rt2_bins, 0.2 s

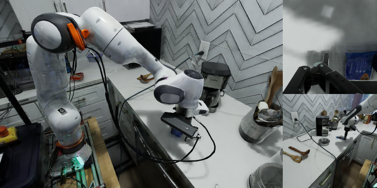R 476 -249 12, 0 1 -100, -36 93 1, 72. Camera 121 -558 579, 36 73 -58, 89 -45 -2

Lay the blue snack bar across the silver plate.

0 137 135 143 128 128 129 47
